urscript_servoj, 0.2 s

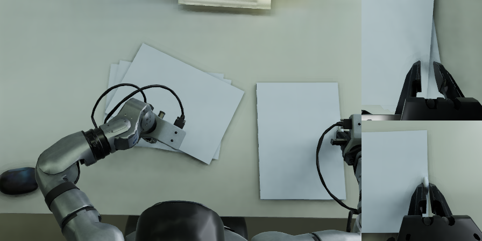R joints -28 -79 60 30 88 10 19, 260 -389 22, 57 2 -82, 2 -100 -1, 9. L joints -68 50 -77 -5 -2 31 -63, 251 73 25, -10 -19 -98, -91 42 1, 24. Camera 109 11 992, 18 0 -98, 2 -100 0
servoj([-0.4821, -1.3825, 1.0557, 0.5255, 1.5431, 0.1662, 0.3249]) # right
rq_move(226) # right
servoj([-1.1882, 0.8683, -1.3388, -0.0868, -0.0378, 0.5388, -1.1079]) # left
rq_move(177) # left

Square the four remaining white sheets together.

rq_move(255) # right
servoj([-1.1773, 0.8624, -1.3491, -0.0696, -0.0263, 0.5250, -1.0950]) # left
rq_move(175) # left
